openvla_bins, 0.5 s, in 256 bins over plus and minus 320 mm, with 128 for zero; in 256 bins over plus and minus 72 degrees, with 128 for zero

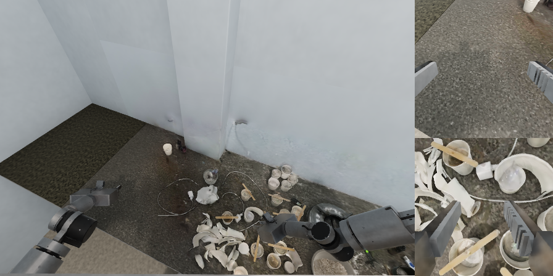R 225 382 788, -43 33 84, 83 -23 51, 37. L -445 227 821, -3 -5 100, 100 0 3, 77. Base. Camera 956, 0 -71 -71

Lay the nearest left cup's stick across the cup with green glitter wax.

119 136 122 108 169 171 116 128 128 128 128 128 128 253 128 128 128
